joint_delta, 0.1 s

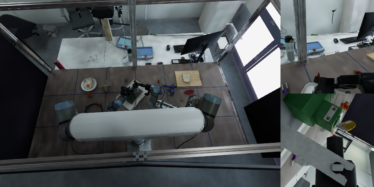R joints 36 -49 76 -176 269 82, 629 -24 163, 48 87 -13, -39 34 86, 61. L joints -22 -119 -109 -131 -60 -46, 502 46 302, 77 -43 -46, -44 -89 10, 41. Camera -192 -6 1651, 42 -3 -91, -7 -100 0

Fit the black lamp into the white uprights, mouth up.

R498504519457507411460 L500500500500500500499
